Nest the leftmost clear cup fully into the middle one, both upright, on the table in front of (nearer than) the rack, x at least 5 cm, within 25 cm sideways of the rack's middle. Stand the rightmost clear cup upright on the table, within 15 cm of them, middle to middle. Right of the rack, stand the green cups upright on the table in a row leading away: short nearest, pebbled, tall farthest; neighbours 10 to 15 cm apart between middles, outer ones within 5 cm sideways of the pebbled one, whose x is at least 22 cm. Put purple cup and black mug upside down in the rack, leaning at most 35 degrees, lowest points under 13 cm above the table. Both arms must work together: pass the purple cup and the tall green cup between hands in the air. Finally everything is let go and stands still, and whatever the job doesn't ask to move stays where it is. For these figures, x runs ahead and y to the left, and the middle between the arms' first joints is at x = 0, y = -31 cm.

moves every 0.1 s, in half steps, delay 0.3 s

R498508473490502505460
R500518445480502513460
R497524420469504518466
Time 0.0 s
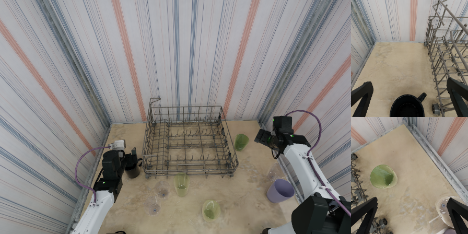C546 R611666363526579555585509448081 L431667358494539592600497508092

R496526402464506522486
R494522394463508524493
R489516391463508524500
R487510387464510527500
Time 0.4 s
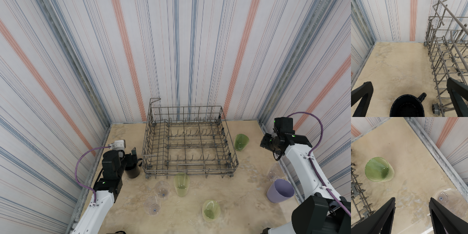C546 R612671355521588543584507445038 L431667358494539592600497508092

R485510386464512527500
R485502412473510520500
R484500418473512520500
R482500420475512520500
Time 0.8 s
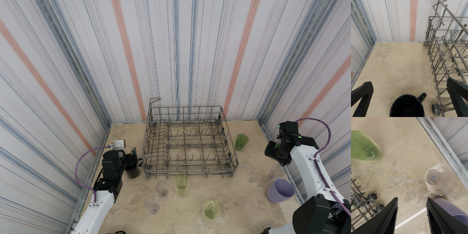C546 R612674344514595529581506441038 L431667358494539592600497508092

R485500419475512520500
R486496436480510516500
R484494440481508514500
R482494443481508514500
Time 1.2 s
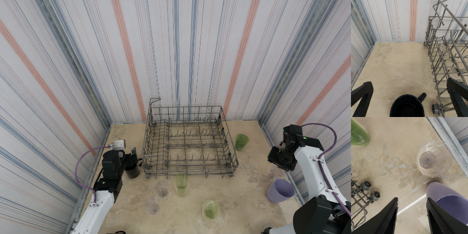C546 R612676335508598517577505437038 L431667358494539592600497508092

R486494444481510514500
R487494446484510514500
R486494451484510514500
R485494453485508512500
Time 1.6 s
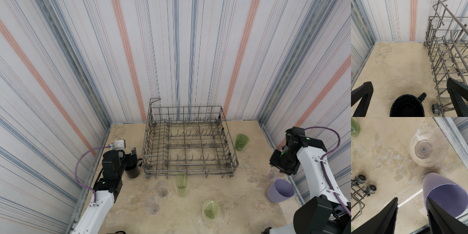C546 R612677331505599512576504435038 L431667358494539592600497508092

R484496451484508511500
R485496453484508511500
R485496457486508510500
R486494463488506511500
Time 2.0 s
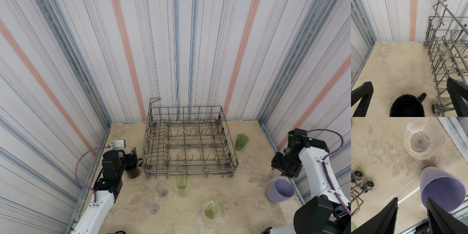C546 R612677328502600508574504433038 L431667358494539592600497508092

R486496467489506510500
R486494467490504508500
R486494470490504508500
R486494470490504508500
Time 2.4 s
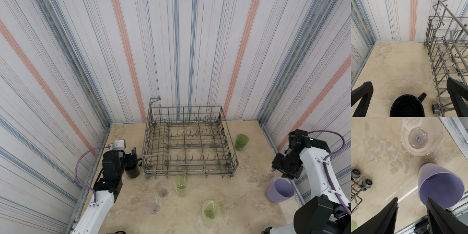C546 R612677327501600506573504432038 L431667358494539592600497508092

R487494473491504506500
R491494480493504503500
R494494487
R497494493
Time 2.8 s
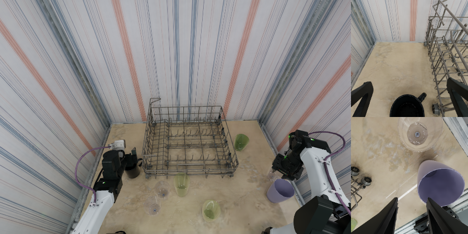C546 R611677324498600503573503431038 L431667358494539592600497508092

R498496499
hold
hold
hold
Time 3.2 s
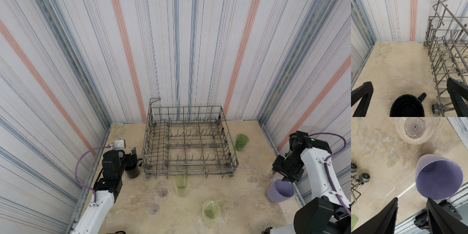C546 R610677322498600501571503430038 L431667358494539592600497508092

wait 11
R508522498
R515544495
R512544496
R512548500
R509546508506496499500
R507548504506494499500
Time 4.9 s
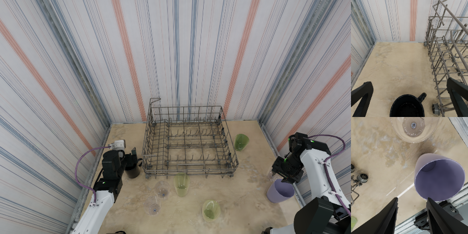C546 R610681321497600500570502429038 L431667358494539592600497508092

R507536507506494499500
R507530507506496499500
R506528509506496499500
R505530503
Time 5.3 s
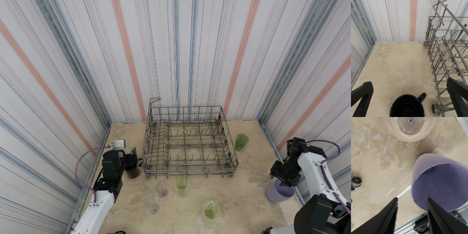C546 R610687321497600499570502429038 L431667358494539592600497508092

R503528502
R505528503
R503528502
R503526502
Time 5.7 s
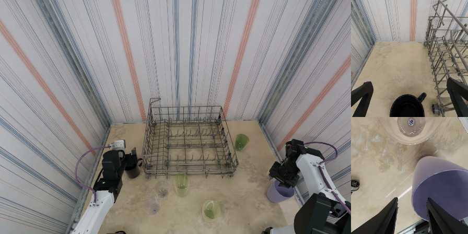C546 R611690321497600501570502429038 L431667358494539592600497508092

R503520502
R503516502
R502514501
R501514498
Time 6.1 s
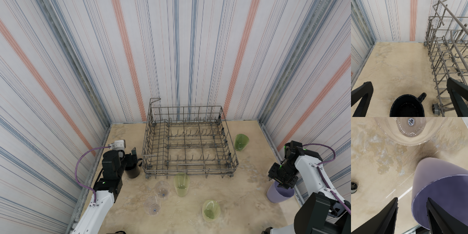C546 R611692322498600501570503429038 L431667358494539592600497508092

R501514498
R501512498
R501510498
R500506500
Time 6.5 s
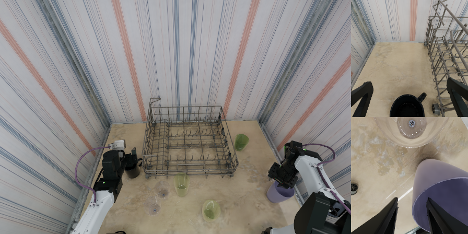C546 R611692322498600502570503429038 L431667358494539592600497508092

R499504502
hold
hold
hold
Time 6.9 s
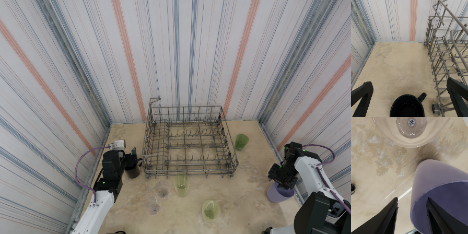C546 R611693322498600502571503430038 L431667358494539592600497508092

hold
R500502500500500500462 L495476485494508491500
R500502500500500500462 L489450469489514484500
R500502500500500500485 L488430464489518481500
L517406459491528477500
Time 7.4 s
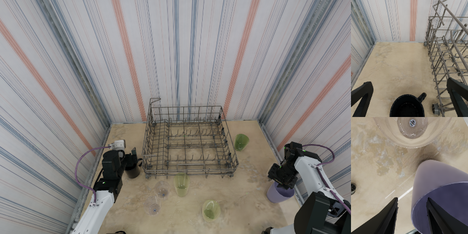C546 R611693322498600502571503430015 L430668358494540591600497508092

L549414453486540474500
L554446456485538479500
L562454452482540479500
L572456447482542479500
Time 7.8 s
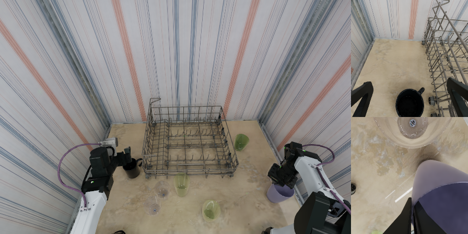C546 R611693322498600502571503430004 L428657353504546589599487502092

L562452454487536482500
L565448454490538482500
L571454448487542480500
L561458456489536484500
